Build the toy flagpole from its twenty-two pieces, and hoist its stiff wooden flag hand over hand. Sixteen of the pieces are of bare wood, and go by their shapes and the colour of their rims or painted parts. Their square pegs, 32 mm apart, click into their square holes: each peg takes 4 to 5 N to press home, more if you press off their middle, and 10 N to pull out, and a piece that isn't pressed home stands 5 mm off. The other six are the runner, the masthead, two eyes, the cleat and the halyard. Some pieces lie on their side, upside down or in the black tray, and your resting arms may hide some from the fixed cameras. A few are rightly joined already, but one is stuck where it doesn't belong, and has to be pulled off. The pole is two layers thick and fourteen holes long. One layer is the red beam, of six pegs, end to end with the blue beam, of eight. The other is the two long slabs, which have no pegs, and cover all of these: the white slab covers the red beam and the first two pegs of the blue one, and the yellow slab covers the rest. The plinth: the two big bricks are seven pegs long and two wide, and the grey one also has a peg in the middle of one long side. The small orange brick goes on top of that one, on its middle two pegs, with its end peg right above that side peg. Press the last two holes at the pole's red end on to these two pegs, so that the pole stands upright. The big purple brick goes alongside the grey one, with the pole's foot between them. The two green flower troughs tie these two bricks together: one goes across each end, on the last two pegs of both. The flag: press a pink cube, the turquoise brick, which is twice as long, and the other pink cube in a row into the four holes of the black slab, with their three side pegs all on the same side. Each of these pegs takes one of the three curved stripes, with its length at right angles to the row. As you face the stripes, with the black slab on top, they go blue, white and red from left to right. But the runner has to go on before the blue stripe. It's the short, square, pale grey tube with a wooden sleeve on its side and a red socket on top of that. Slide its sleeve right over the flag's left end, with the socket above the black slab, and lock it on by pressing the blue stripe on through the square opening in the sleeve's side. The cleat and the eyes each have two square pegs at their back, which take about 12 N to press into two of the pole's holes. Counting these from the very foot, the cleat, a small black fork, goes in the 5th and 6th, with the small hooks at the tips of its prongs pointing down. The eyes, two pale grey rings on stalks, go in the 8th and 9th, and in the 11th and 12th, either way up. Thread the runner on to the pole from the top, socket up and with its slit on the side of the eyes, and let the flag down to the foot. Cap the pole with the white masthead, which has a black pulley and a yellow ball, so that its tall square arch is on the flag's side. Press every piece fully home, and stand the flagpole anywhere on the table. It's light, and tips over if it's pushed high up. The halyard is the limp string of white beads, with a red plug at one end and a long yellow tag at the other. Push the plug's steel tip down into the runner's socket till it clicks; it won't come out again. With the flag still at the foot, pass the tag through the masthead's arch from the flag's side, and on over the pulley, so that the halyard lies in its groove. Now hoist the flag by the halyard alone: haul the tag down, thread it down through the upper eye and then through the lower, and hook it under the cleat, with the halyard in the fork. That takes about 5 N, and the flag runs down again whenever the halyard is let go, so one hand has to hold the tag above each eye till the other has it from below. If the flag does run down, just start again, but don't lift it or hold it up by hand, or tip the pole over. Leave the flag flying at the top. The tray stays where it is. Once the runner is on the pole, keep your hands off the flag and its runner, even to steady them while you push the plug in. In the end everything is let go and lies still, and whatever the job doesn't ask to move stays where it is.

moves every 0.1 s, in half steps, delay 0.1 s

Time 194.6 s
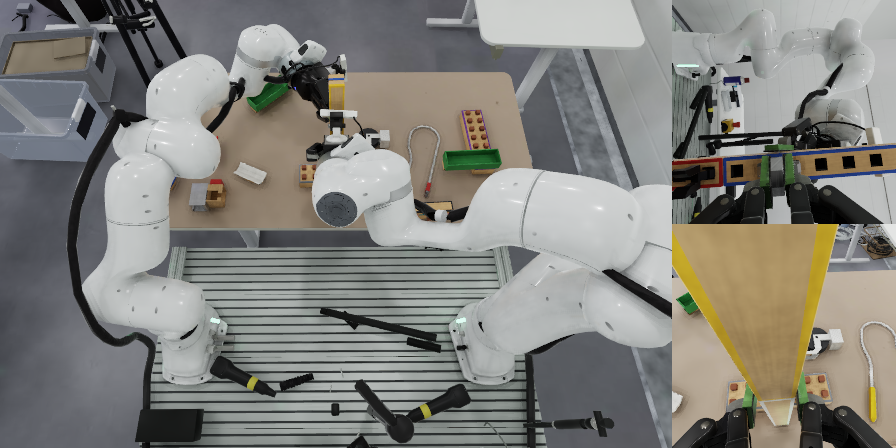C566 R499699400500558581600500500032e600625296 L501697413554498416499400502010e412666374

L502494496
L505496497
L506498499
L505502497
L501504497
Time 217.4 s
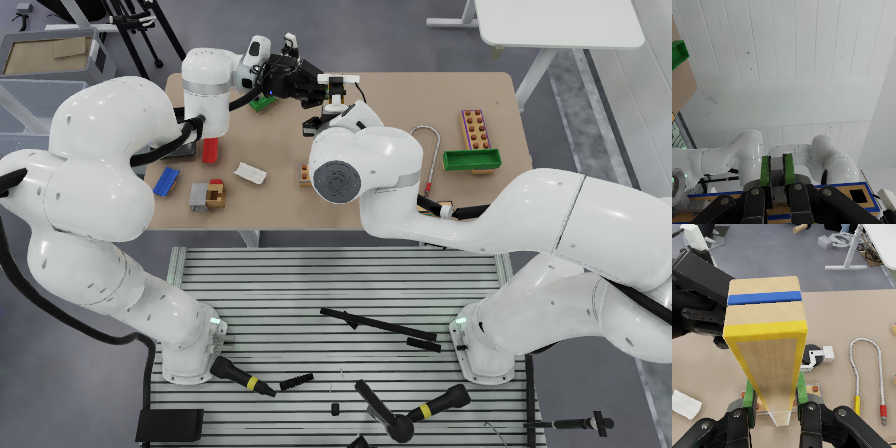C566 R499675399500558582600500500032e605625292 L502673416598499478499400501010e402627325

R500500521 L504498475
R501500522 L505498472500506500490
R500500521 L502500480
R502502520 L505500476
R501502522 L504500475
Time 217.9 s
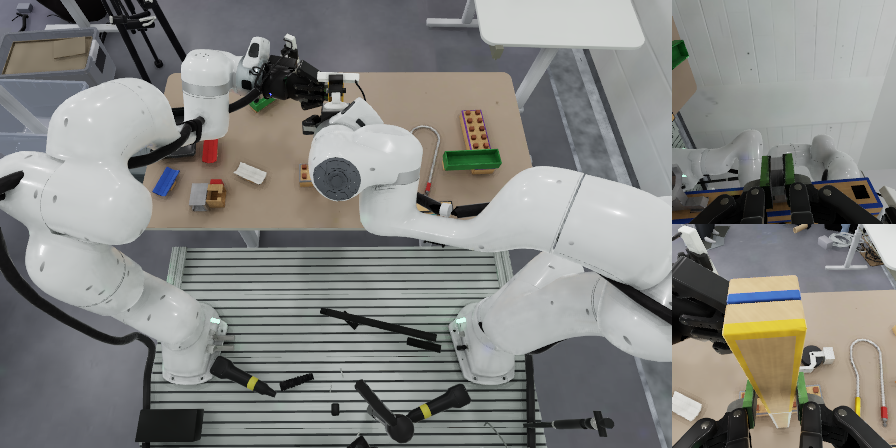C566 R499675400500558582600500500032e605625292 L502673415598499479499400501010e402627324

R501502525 L505500472
R502502527 L505500469500506500490
R503502529 L505500465500506500490
R500500500 L500500500500500500490
hold
hold
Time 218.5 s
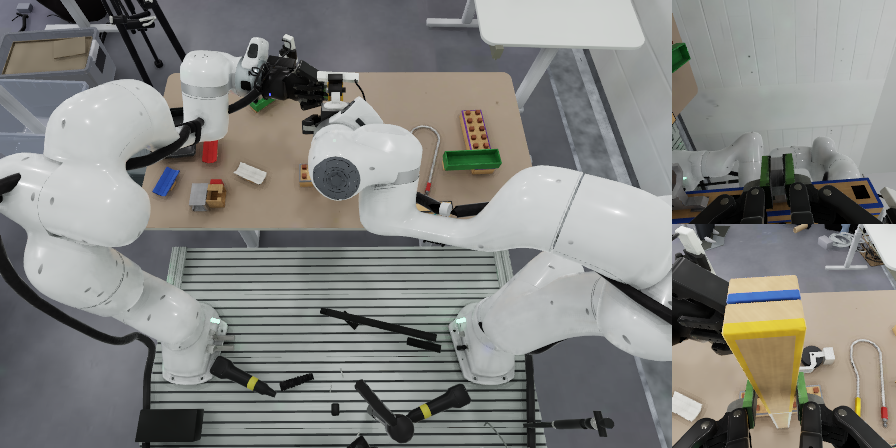C566 R499675400500558581600500500032e605625292 L501673415598499480499400501010e401626323

hold
hold
hold
hold
hold
R500500500500500500524 L500500500500500500516
